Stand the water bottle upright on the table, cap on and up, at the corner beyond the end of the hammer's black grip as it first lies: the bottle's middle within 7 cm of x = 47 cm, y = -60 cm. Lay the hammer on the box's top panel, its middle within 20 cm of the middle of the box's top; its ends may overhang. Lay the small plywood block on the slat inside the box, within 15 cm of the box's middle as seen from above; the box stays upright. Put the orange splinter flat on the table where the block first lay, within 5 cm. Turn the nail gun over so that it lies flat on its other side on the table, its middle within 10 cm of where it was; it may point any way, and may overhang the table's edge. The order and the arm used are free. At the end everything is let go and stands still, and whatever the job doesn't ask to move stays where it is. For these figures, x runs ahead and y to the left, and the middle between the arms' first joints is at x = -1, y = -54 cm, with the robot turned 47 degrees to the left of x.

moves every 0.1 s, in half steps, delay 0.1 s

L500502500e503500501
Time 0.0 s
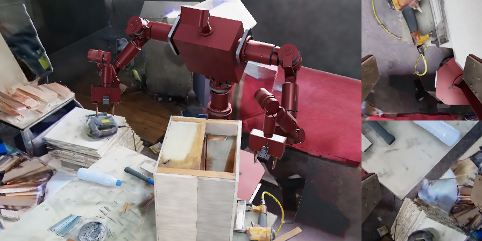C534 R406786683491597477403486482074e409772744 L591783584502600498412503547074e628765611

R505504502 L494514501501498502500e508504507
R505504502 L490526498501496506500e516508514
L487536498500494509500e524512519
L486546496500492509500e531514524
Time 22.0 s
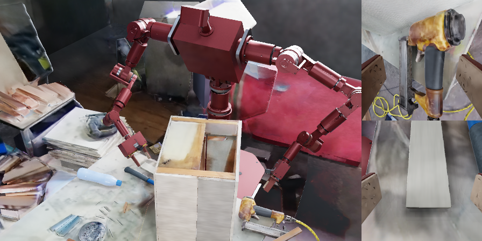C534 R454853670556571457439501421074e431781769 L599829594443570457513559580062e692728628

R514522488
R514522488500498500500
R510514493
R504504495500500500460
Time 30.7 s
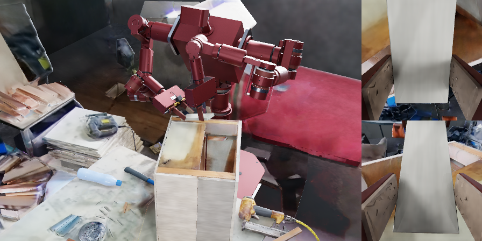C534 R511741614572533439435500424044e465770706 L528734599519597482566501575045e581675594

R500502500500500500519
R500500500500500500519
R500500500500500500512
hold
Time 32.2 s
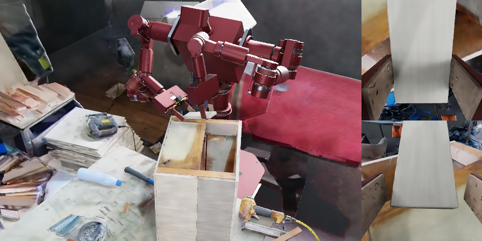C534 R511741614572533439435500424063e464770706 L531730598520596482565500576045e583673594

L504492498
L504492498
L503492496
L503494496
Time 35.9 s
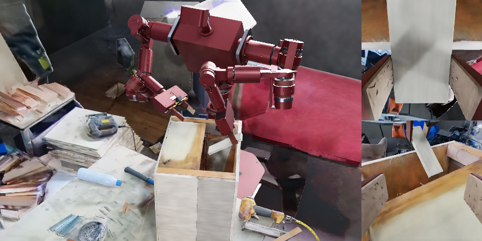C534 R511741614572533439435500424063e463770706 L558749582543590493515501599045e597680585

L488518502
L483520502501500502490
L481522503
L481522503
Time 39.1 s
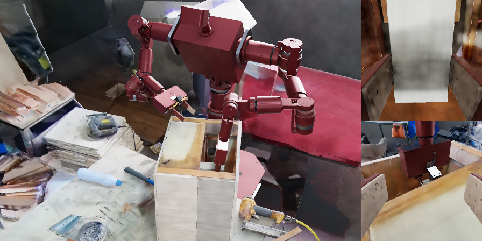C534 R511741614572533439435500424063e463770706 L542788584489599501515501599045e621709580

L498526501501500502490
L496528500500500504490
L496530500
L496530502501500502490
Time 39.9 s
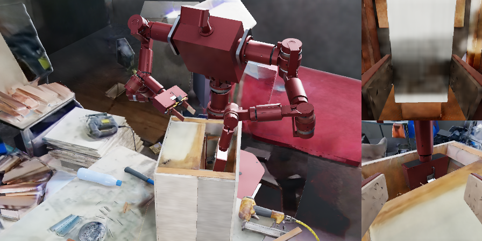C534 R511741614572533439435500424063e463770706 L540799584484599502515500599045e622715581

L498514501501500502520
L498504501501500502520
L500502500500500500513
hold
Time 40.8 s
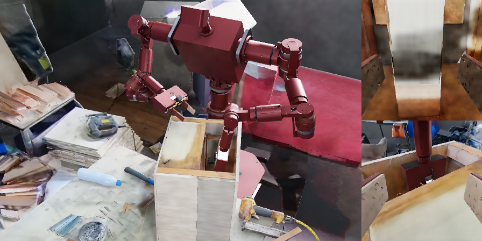C534 R511741614572533439435500424063e463770706 L542797584487599502515500599065e622714581

L518390495497500486500
L510390497497500490500
L504390498498500492500
L501388497
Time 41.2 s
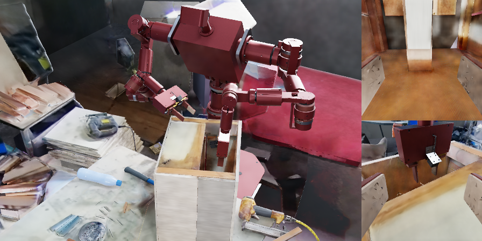C534 R511741614572533439435500424063e463770706 L545777584495600501515500599065e619701580

L501388497498500496500
L501390497497500495500
L500388500
L500434500
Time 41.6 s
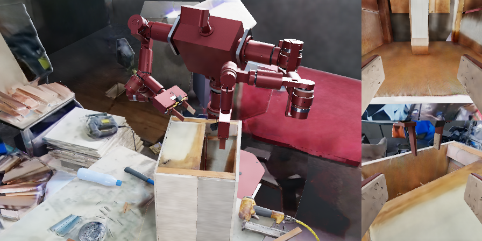C534 R511741614572533439435500424063e463770706 L545754583499600500515500599065e616688580

L499482498
hold
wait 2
R473502510501502502500e487504505
R405510534507510505500e452514516
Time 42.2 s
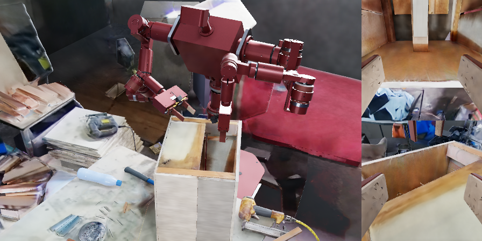C534 R510742614572534439435500424063e461770707 L545745583499600499515501599065e616683581

R339522567514518509500e415522531
R313530592515522515500e398522543
R333528595515522519500e406516545
R392520569510514515500e437506531
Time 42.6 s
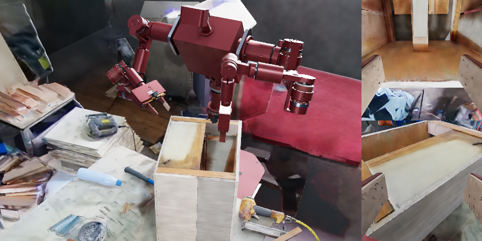C534 R483745627563543435427501431063e448774712 L545745583499600499515501599065e616683581

R457508530504506507500e474502516
R491502505
hold
hold
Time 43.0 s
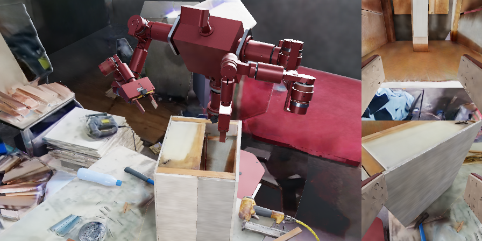C534 R468748635554550433423499437063e439774716 L545745583499600499515501599065e616683581

hold
R504506498500498500500e500502504
R506524494501492502500e493506513
R510550488502484504500e485508524
R511578483503480505500e479512534
R509604484503478505500e475514543
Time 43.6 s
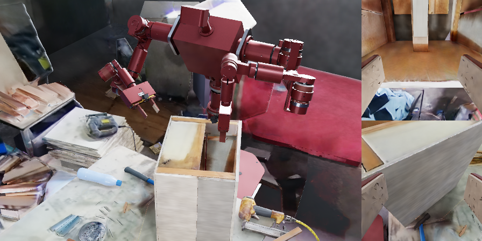C534 R470752633558551437427499432062e438775718 L545745583499600499515501599065e616683581

R505630488505478504500e470514550
R495654496507482505500e467512554
R483672507510486506500e466510556
R470684520511490508500e466508559
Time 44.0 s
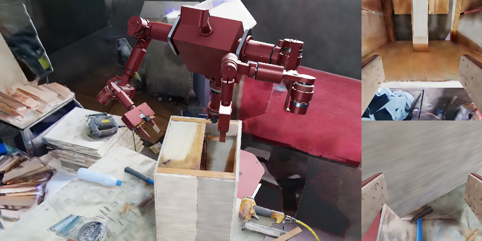C534 R471784631566556449440498420062e431778729 L545745583499600499515501599065e616683581

R455690535512494510500e466506559
R443688551512498510500e469502557
R439672560511502512500e473500553
R440646561511502512500e478498543
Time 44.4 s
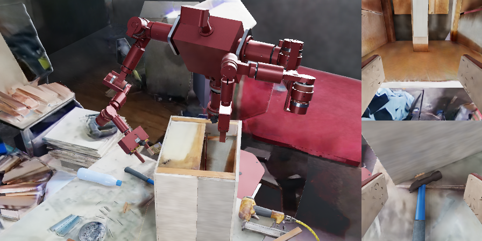C534 R462823638563564457444499417062e425779741 L545745583499600499515501599065e616683581

R451608553508502511500e483498532
R468562533506502506500e490498519
R487524514e497500506
R497504504
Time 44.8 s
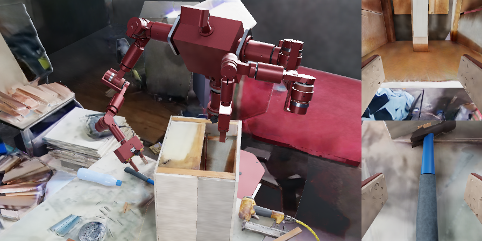C534 R453843648559570460443500418062e422779747 L545745583499600499515501599065e616683581

hold
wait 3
R512518489e508502489
R533556469499504498500e524506465
R546584460500506500500e535508450
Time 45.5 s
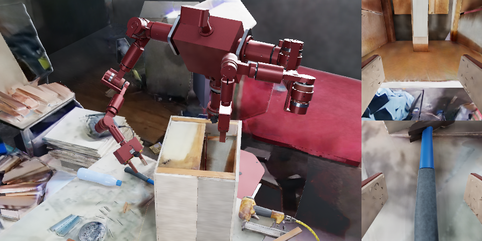C534 R454847646558570459442500418062e423779746 L545745583499600499515501599065e616683581

R538570469e528504456
R518530486e514502479
R503504496
hold
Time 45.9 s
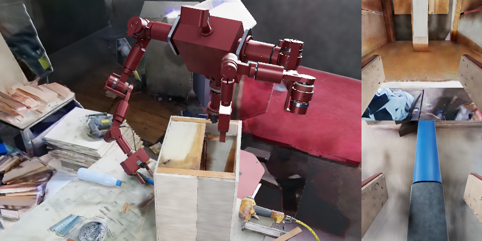C534 R461857641558570458441500419062e428780738 L545745583499600499515501599065e616683581

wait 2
R500502500
R500504500
R502506499
R502506499
R500504500
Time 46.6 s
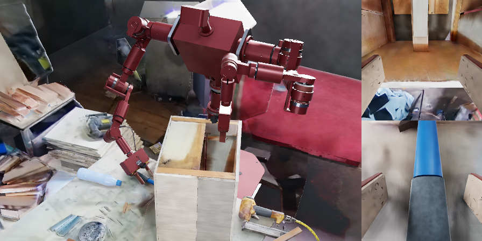C534 R460858642558570458441501419062e428780738 L545745583499600499515501599065e616683581

R499504498e518504500
R500504500e520504499
R503506501
R500506500
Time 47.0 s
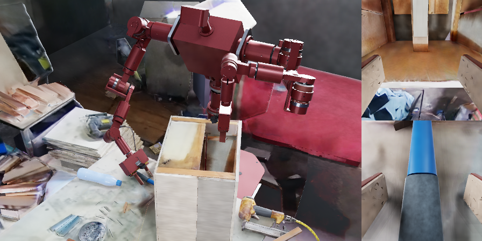C534 R459859641557570458440500420062e430781738 L545745583499600499515501599065e616683581

R500500500
R500500500
hold
R498500501
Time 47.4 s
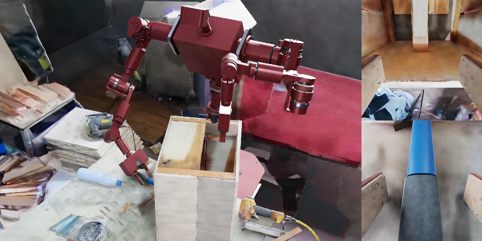C534 R460859641558570458440500420062e430781737 L545745583499600499515501599065e616683581

R498498501
hold
R500500500500500500460
R500500500500500500460
R500500500500500500461
R500500500500500500473
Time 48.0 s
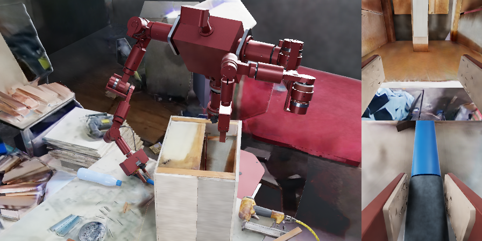C534 R460859641558570458441501420027e430781738 L545745583499600499515501599065e616683581

R500500500500500500474
R500500500500500500474
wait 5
R489462501
R479424502
R481404499497504499490
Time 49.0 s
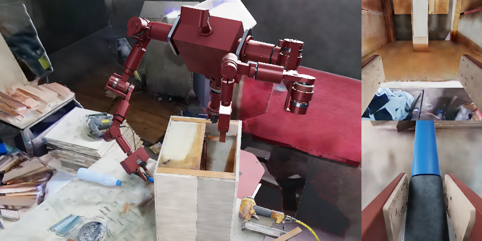C534 R460854642558570459441501419027e428781740 L545745583499600499515501599065e616683581

R487396493496508497490
R495392491496510497490
R501390486495512498490e503502519
R503390485495514498490e511504512
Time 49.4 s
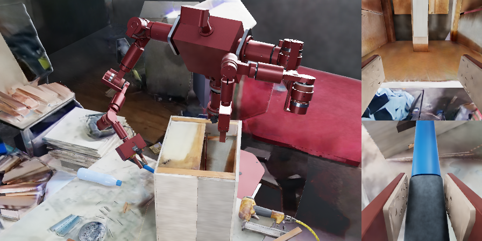C534 R456832641555569454436500423027e422779746 L545745583499600499515501599065e616683581

R503388485494514497490
R504388486494512497490
R503388485494512497490
R503388485495514498490
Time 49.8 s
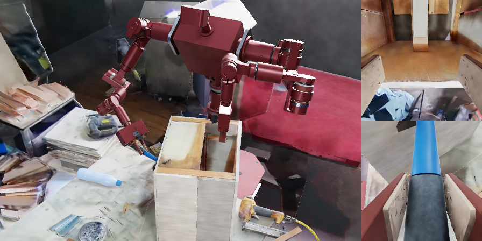C534 R459811638553566447429500430027e423779747 L545745583499600499515501599065e616683581

R501386486495514498490e514500467
R501386486494512497490e520500457
R505386484494512497490
R504388482494514497490
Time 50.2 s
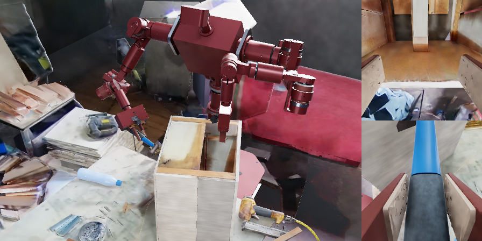C534 R458788635548563439422500438027e424779741 L545745583499600499515501599065e616683581

R504386482494514497490
R505386484495512498490e524482417
R505384484495512498490e532476406
R505382484494514497490
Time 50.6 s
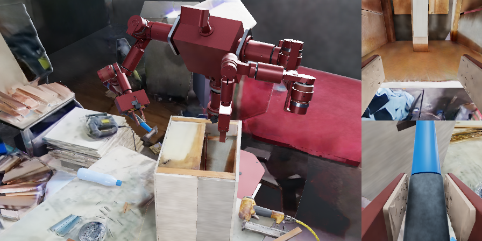C534 R459762631542560432415500448027e429774724 L545745583499600499515501599065e616683581

R505384484494514497490
R508430489496508493490
R517480502503502489490e576476469
R505496502e498502501
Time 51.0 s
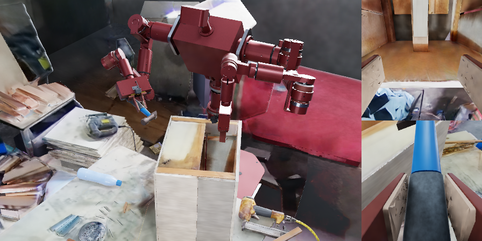C534 R460744629538556426411500454027e459767702 L545745583499600499515501599065e616683581

Re485506506
Re487504505
Re487504505
R512504496502500499490e507500501
R543518482508504498490e529500503
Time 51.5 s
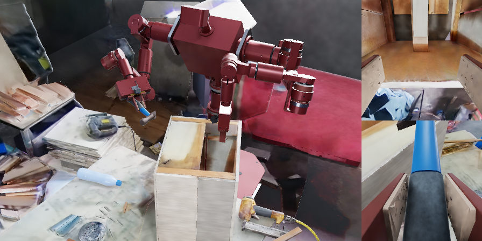C534 R459744629538556426411501455027e461766702 L545745583499600499515501599065e616683581

R581532469515508499490e552500509
R615538464519510501490e572498512
R630536467516510505490e581494516
R634526475511510508490e583492520
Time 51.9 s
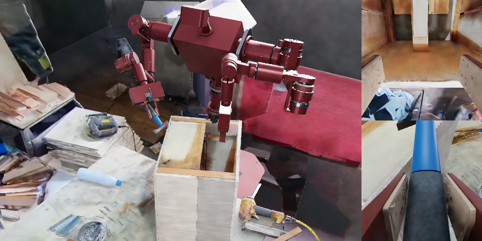C534 R477751622533564430408505462027e470766704 L545745583499600499515501599065e616683581

R622514483505510509490e574490520
R598502489500508509490e561490517
R555498493498504508490e557488517
R520498499e561488522
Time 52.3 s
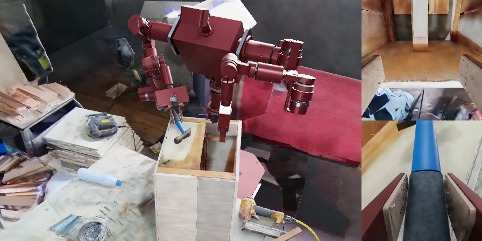C534 R499754619525568431405502468027e478766705 L545745583499600499515501599065e616683581

Re563488525
Re565488524
Re564488523
Re565488524
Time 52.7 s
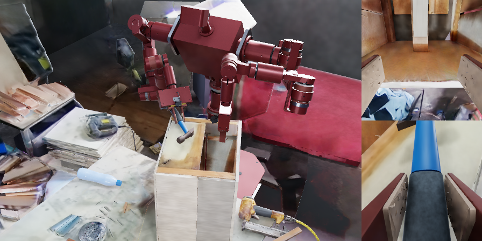C534 R502753619523568430405500468027e478766705 L545745583499600499515501599065e616683581

R500512500503500501490
R500524500
R500528500505500502490
R500518500
R500504500500500500518
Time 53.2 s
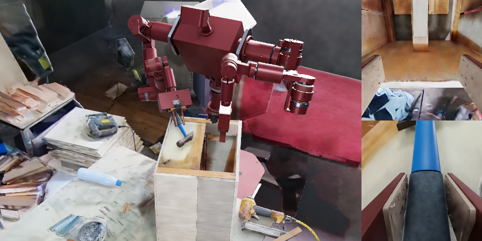C534 R501757619523570432405500468027e478767706 L545745583499600499515501599065e616683581

R500500500500500500518
R500500500500500500510
hold
hold
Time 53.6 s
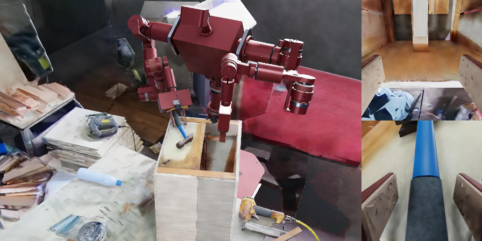C534 R502757619523569431405500468045e477767706 L545745583499600499515501599065e616683581

hold
R492462506492500498500
R483422516481500494500
R459422522477498492500
R436438525477494492500e452516503
R425448524476494493500e440520507
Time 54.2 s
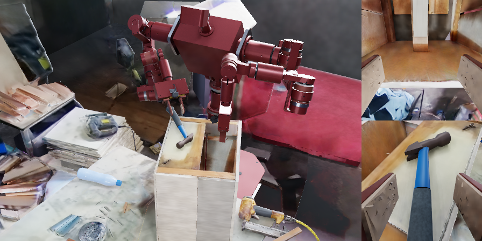C534 R497743622528558423406501466045e475767706 L545745583499600499515501599065e616683581

R423448525475494491500
R456470514486498494500
R488494504
hold
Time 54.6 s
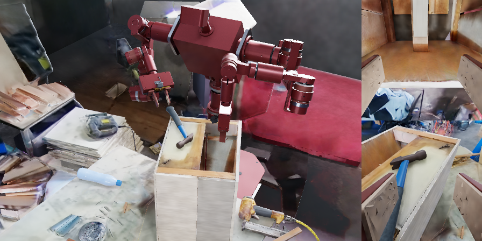C534 R484735626532546417407500464045e466770707 L545745583499600499515501599065e616683581

hold
hold
R494504494e499498498
R483514477504504498500e498500501
R469532458507508496500e497502504
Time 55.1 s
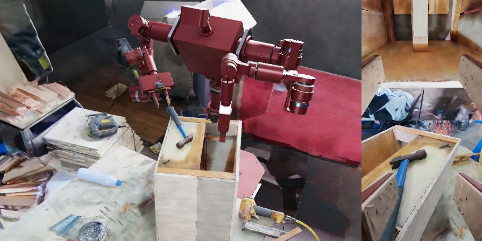C534 R484736625532547417407500464045e466770707 L545745583499600499515501599065e616683581

R453552441509510495500e497506511
R438572429511514494500e496508514
R426596424511518494500e496510518
R417622424514520497500e495512521
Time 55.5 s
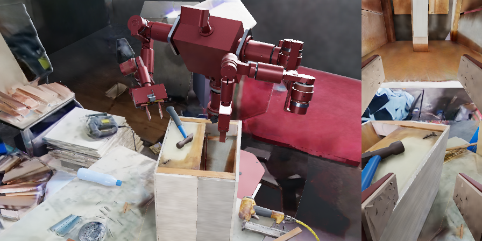C534 R476745614528550418405505470045e466770708 L545745583499600499515501599065e616683581

R411648434517520498500e494510519
R409668448518520500500e495512521
R412684470520518503500e496512522
R419690488521516505500e495510521
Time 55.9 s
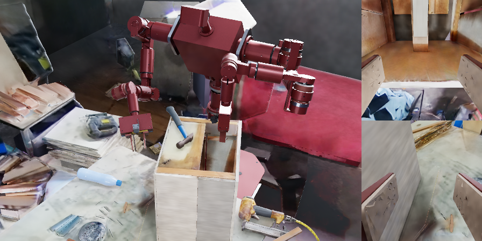C534 R455780598516560422401509487045e465773713 L545745583499600499515501599065e616683581

R431692507522516507500e495510521
R443684525520512508500e495510521
R456668537518508509500e495508521
R468648542517506507500e495508516
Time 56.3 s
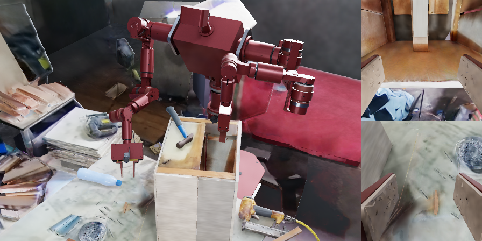C534 R442820600505572430400505498045e464775717 L545745583499600499515501599065e616683581

R480620543514504506500e496506514
R486584534511504503500e498504510
R493548522505502502500e498502505
R498518508e499502503
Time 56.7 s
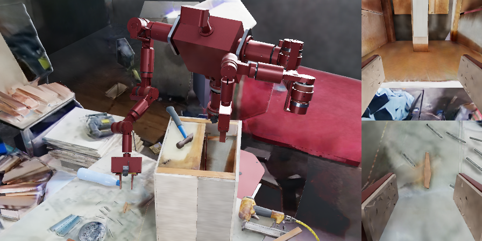C534 R438842608500578437400501501045e463776720 L545745583499600499515501599065e616683581

R498504501
hold
hold
hold
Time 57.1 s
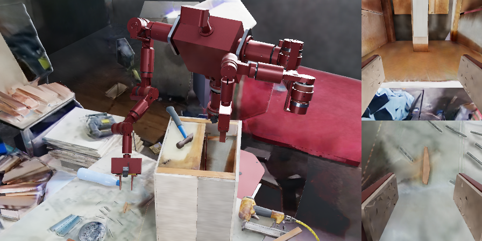C534 R437844608500578438400501501045e463776720 L545745583499600499515501599065e616683581

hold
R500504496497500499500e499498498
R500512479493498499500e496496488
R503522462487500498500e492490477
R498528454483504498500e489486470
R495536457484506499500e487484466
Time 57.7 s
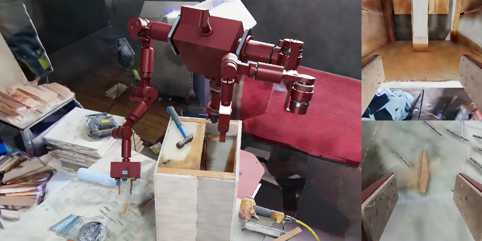C534 R436847605500575434400500500045e462776718 L545745583499600499515501599065e616683581

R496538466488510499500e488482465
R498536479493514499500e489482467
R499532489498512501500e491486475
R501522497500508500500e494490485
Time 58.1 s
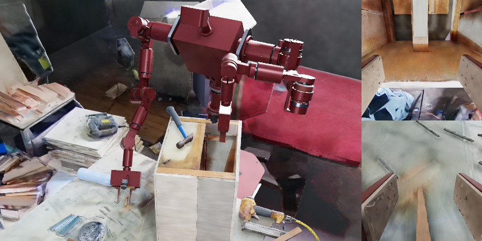C534 R435856598494569428400500507044e459772711 L545745583499600499515501599065e616683581

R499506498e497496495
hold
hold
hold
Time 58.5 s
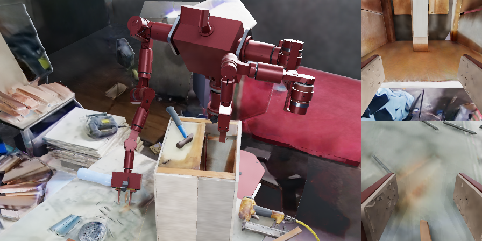C534 R435858598493569428401500510044e459771710 L545745583499600499515501599065e616683581

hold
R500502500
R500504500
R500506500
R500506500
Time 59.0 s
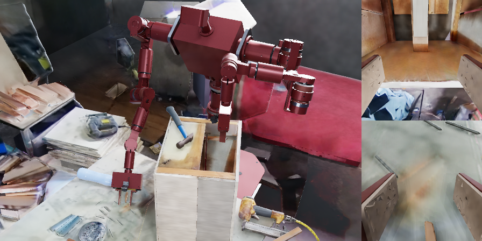C534 R436858597493569428401501510044e459771709 L545745583499600499515501599065e616683581

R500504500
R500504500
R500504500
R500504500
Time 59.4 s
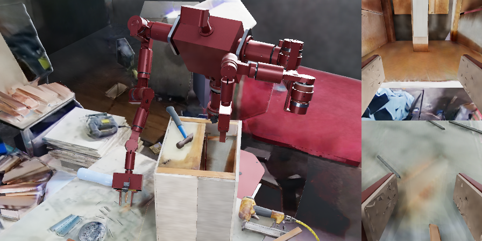C534 R437859597493569428400501510044e458771709 L545745583499600499515501599065e616683581

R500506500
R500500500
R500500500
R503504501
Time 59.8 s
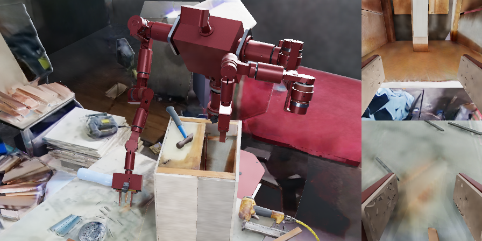C534 R436859597493568427401501510044e457771708 L545745583499600499515501599065e616683581

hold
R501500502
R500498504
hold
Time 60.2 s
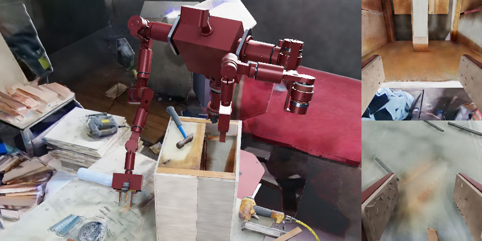C534 R436859597493568427401500510044e457771708 L545745583499600499515501599065e616683581

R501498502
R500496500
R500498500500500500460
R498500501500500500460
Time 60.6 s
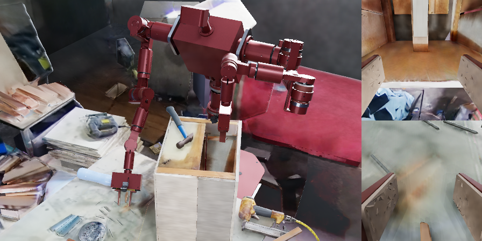C534 R435859598492569428401500510032e458771709 L545745583499600499515501599065e616683581

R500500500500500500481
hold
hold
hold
